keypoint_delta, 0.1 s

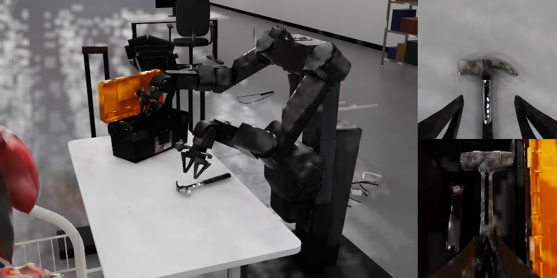R -290 672 2137, -42 85 -31, -77 -17 61, 21. L -67 755 1703, -33 92 -23, -59 0 81, 64. Camera 822, 0 34 94, 100 0 0

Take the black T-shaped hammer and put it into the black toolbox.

R490544478503510532535518506 L492528491501502504510502499
